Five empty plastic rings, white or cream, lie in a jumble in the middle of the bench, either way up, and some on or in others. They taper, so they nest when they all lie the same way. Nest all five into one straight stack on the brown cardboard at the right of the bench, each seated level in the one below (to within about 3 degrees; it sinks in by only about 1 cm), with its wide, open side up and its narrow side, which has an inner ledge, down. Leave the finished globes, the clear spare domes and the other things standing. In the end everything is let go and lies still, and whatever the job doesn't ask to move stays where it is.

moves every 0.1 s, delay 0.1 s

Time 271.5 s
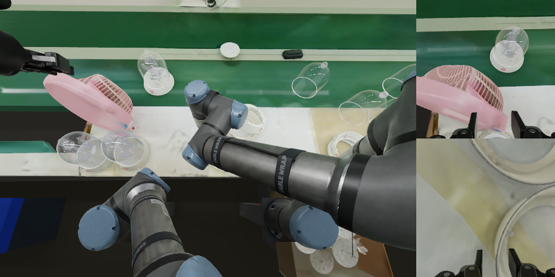C571 R504682309519596481568473431032 L408587325502588547600499498041

R500499500500500501469
R500499500500500501469
hold
R499499501500500500481
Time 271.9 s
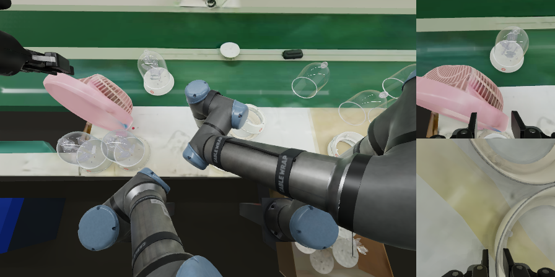C571 R504682309518597481568474431004 L408587325502588547600499498041

hold
hold
hold
hold
R500485500
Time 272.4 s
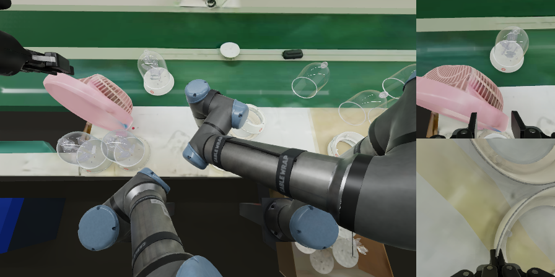C571 R504682309518597481568474431003 L408587325502588547600499498041

R500455500
R501440500
R500445500
R501460499
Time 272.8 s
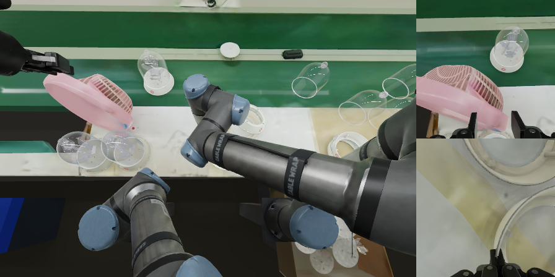C571 R504675309518596481568473432003 L408587325502588547600499498041

R501477499
R501488499
R500494500
R500497500
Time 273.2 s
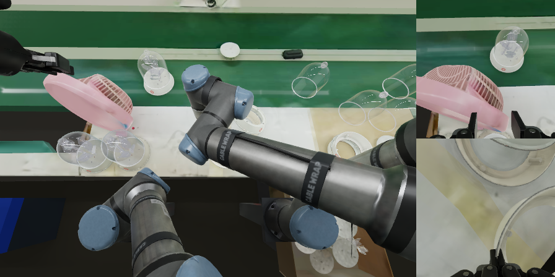C571 R504667309519596481568473431003 L408587325502588547600499498041

hold
hold
hold
hold
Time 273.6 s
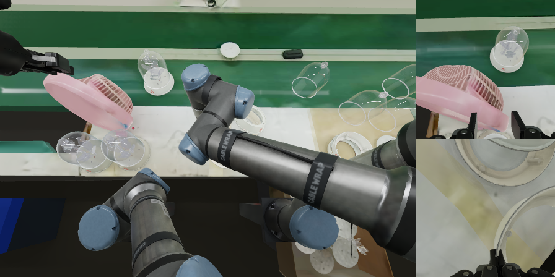C571 R504666309518596481568474431003 L408587325502588547600499498041

hold
R504497504500504500498
R517488515502514500498
R537475528504529500498
R559460541505545500498
R579448549507558500498
R594441550507566500498
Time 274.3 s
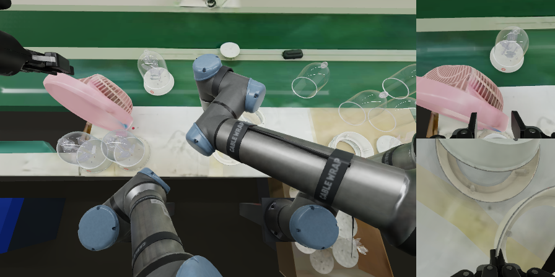C571 R512662315514597480552476418003 L408587325502588547600499498041

R600440545507568500498
R595445535506563500498
R576456524505550500498
R552470514503534500498
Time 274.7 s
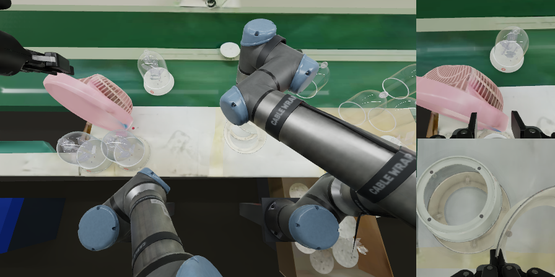C571 R534648326504598481503481402003 L408587325502588547600499498041

R531482507502520500498
R516491503501510500498
R508495501500505500498
R504498500
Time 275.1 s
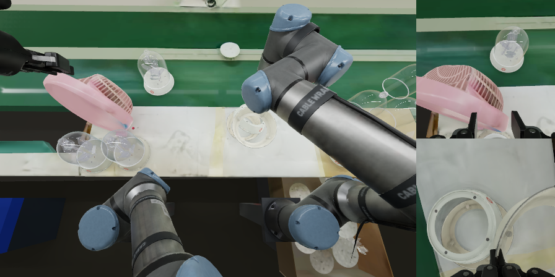C571 R544642329500599483481484403003 L408587325502588547600499498041

R502499500
hold
hold
R502500501500501501498
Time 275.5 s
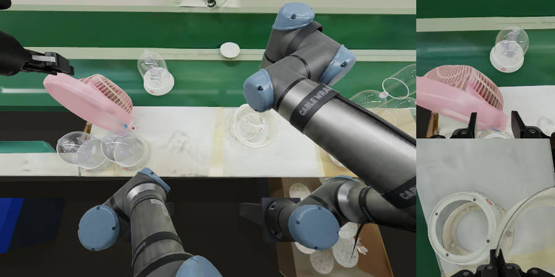C571 R545642329500599483479483404003 L408587325502588547600499498041

R509502502500506500498
R520503505501513500498
R533506507502522500498
R549509509503532500498
R563511509503541500498
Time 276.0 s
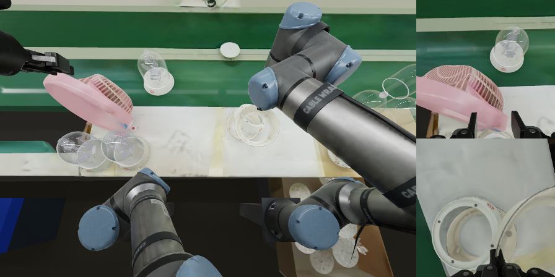C571 R550643330497599484467484407003 L408587325502588547600499498041

R577513507503550500498
R589514504503557500498
R600516498503564501498
R608517491504570501498
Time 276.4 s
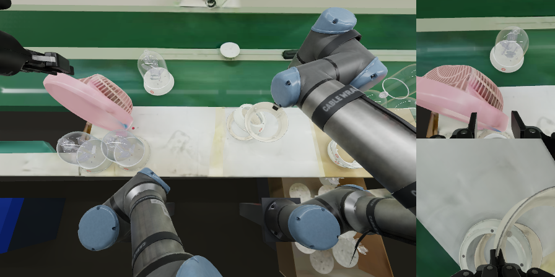C571 R566645332492599488436486424003 L408587325502588547600499498041

R614518482504575501498
R617518473504579502498
R618518463503581502498
R616518454503582503498
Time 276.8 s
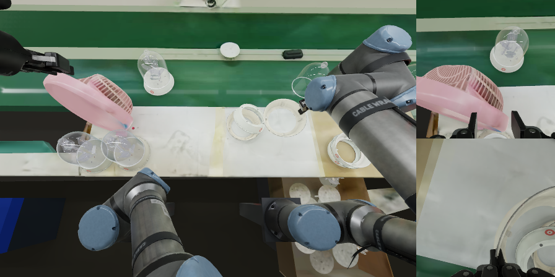C571 R593649328487599498404487474003 L408587325502588547600499498041

R612517445503582504498
R606517437504581505498
R599516431504580505498
R589515426505577505498
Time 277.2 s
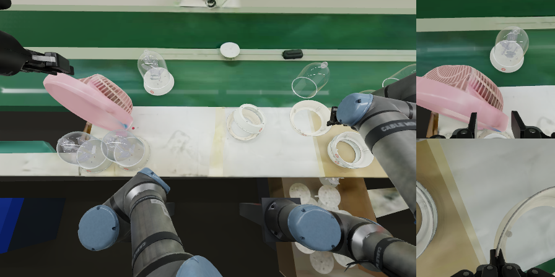C571 R620653316487599510410484540003 L408587325502588547600499498041

R579514424505573505498
R568513425505568505498
R558512429505561505498
R547510435505554505498
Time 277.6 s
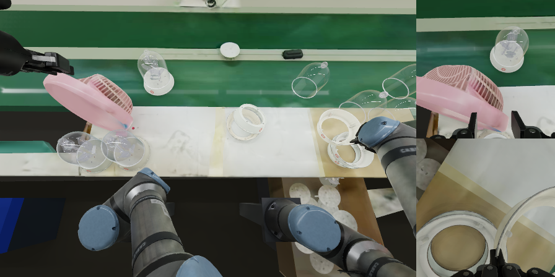C571 R642656297493597522457477587003 L408587325502588547600499498041

R538509443504546504498
R528507453503537503498
R519505465503526502498
R511503478502516502498
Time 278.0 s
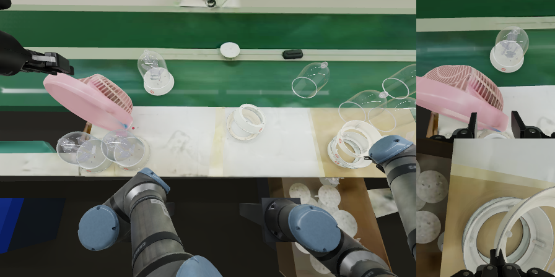C571 R651658284499596526492474596003 L408587325502588547600499498041

R506502487501509501498
R503502494501505501498
R501501497
hold
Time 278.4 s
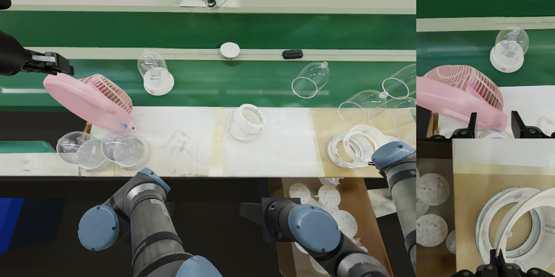C571 R653659281500596528499472596003 L408587325502588547600499498041

hold
hold
R500511500
R500530501499499499498
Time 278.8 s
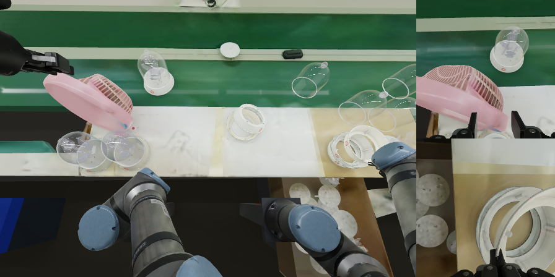C571 R653659280500596528500472596003 L408587325502588547600499498041

R499539500
R499534500
R499524500
R499514500
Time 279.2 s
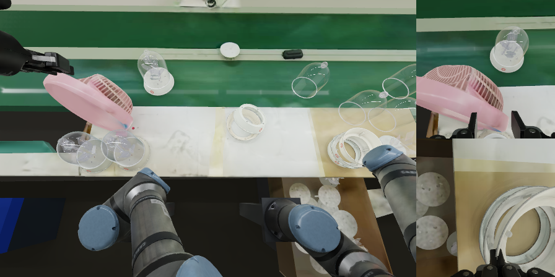C571 R653667280501596527500473596003 L408587325502588547600499498041

R500507500
R500504500
hold
hold
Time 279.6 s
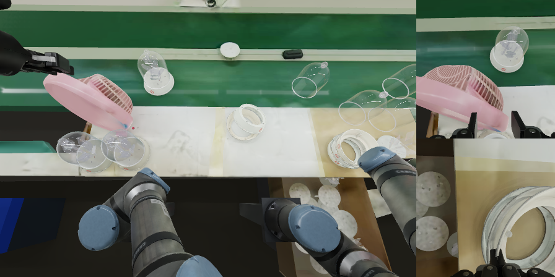C571 R652669280501596527500473596003 L408587325502588547600499498041

hold
R500499500500499500529
R500498500500499500529
R500498500500499500529
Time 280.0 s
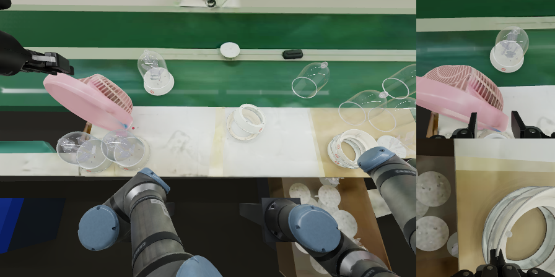C571 R652669280501596527499473596003 L408587325502588547600499498041

R500498500500500500529
R500493499501500500517
R500488497
R500484496
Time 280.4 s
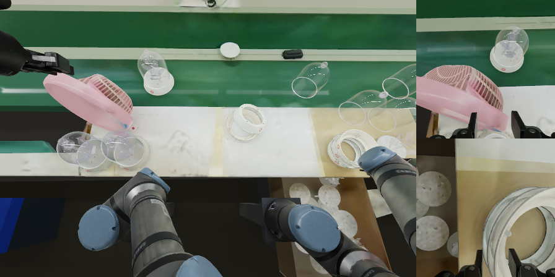C571 R652668280500596527499473596032 L408587325502588547600499498041

R500481495
R500479494
R500478494
R500478494
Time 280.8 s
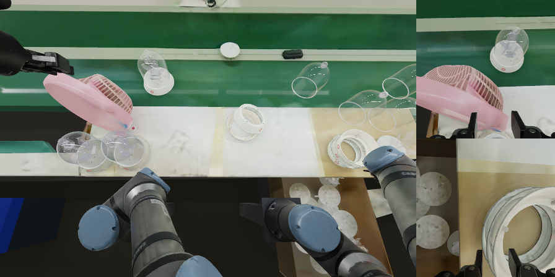C571 R652663279500596528499472596032 L408587325502588547600499498041

R500478493
R500483495
R500489496
R500494498
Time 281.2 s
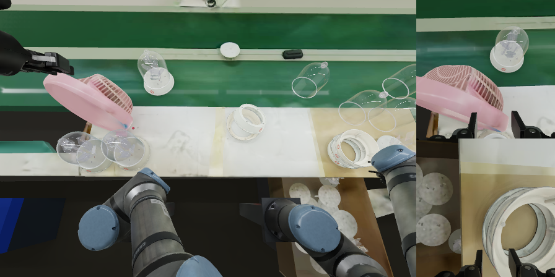C571 R652658277500596528499472596032 L408587325502588547600499498041

R500497499
hold
hold
hold
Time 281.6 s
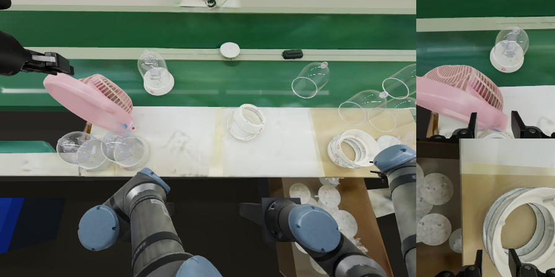C571 R652658277500596528499472596032 L408587325502588547600499498041

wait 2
L502499502499500499500
L508497509495500496500
L517495519489500493500
L528495533483500490500
L542498546476501488500
L557503558470501490500
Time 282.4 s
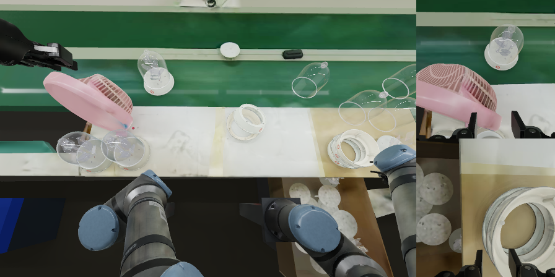C571 R652657277501596528499472596032 L411586329507591541600493498041

L573511567466501493500
L587520570464501498500
L598528568464501503500
L601533561468502507500
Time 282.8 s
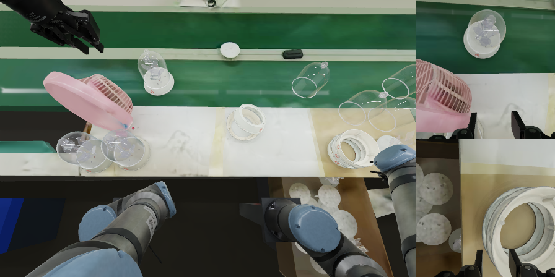C571 R653658277501596528499472596032 L429588346514598512599486500041

L595534549473502510500
L576529535480502509500
L552521522488501507500
L532513512493501504500
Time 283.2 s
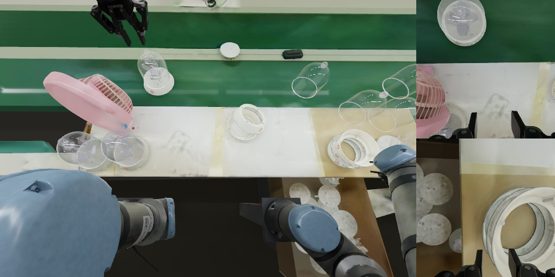C571 R652658277501596528499472596032 L450595357507599490600493501041

L517507506497501502500
L508504503
L504502501
hold
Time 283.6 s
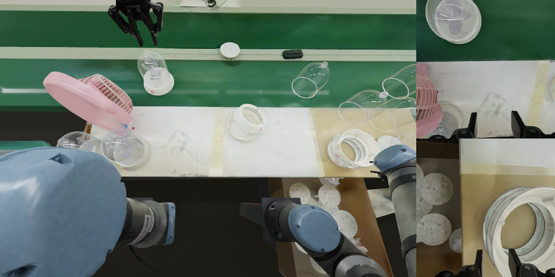C571 R652658277501596528499472596032 L454597359506599488600494501041

hold
hold
L505503502498500501500
L522512507495500504500
L548527512491501508500
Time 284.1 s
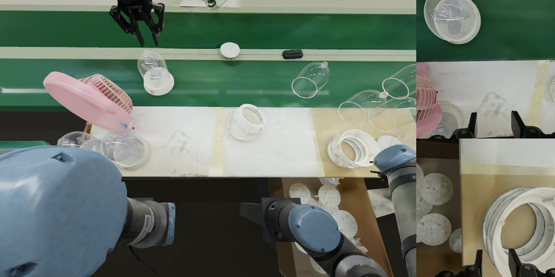C571 R652658277501596528499472596032 L455598359505599487600495501041

L580546515487503514500
L613567513485505520500
L597557509488504517500
L618572499488506522500
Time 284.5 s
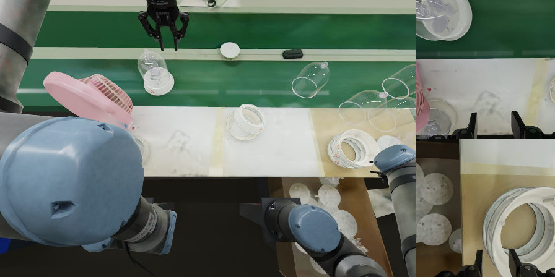C571 R652658277500596528499472596032 L475609363493597476600507498041

L589555496492505517500
L611571485493507522500
L584555485495505517500
L606571472496507522500
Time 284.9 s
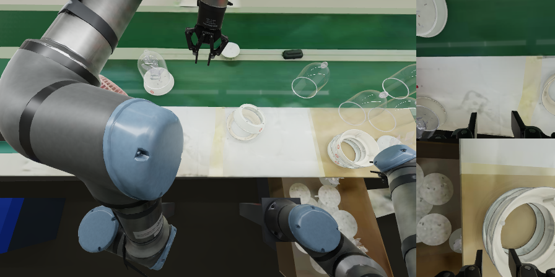C571 R652658277500596528499472596032 L496622362479593470598520493041

L580555476498506517500
L596569463499508521500
L601576452501509523500
L581563459502508518500
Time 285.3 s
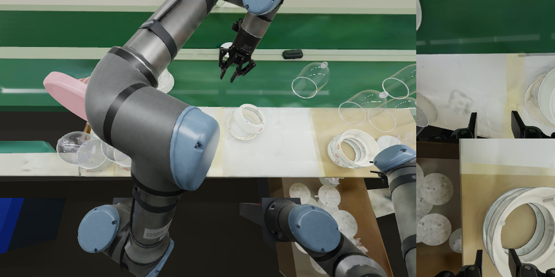C571 R652658277500596528499472596032 L521639355460587470592538486041

L576561455503508518500
L558548462503507513500
L540534473502505509500
L524521482501503506500
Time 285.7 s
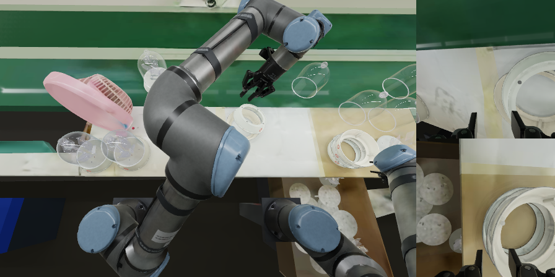C571 R652658277500596528499472596032 L539653345446581475584550482041

L513512490501501503500
L506506495
L502503498
hold
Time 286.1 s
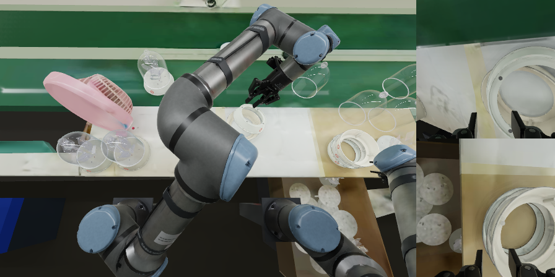C571 R652658277500596528499472596032 L542656342444580476583553481041

hold
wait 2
L497504500
L491514499
L483527496501501500500
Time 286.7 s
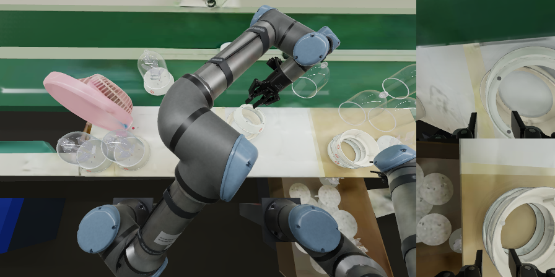C571 R652658277500596528499472596032 L542657342444579476583553481041

L475537493
L470541489503501500500
L472537489
L479526491
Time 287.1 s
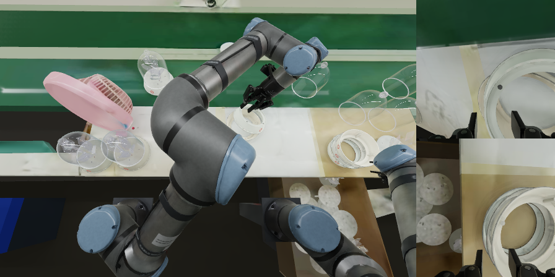C571 R652658277500596528499472596032 L536667340444580478583553481041

L486515494
L493506497
L496502499
hold
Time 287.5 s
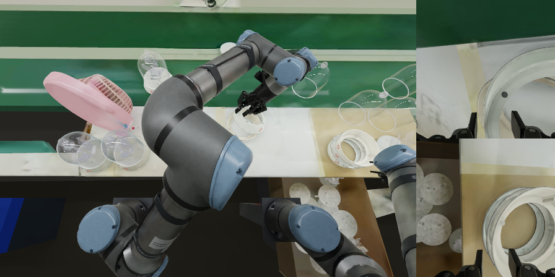C571 R652658277500596528499472596032 L533671339444580479582554482041

L499498501
L500498501
L500498501
hold
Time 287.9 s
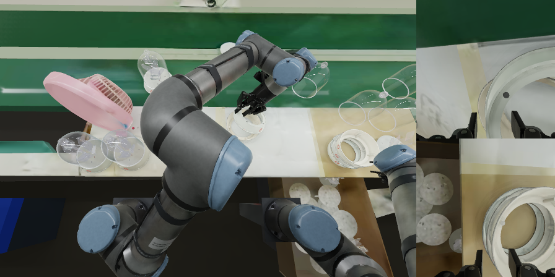C571 R652658277500596528499472596032 L533671339444580479583553482041

hold
hold
L500499500500500500460
L500499500500500500460
L500500500500500500460
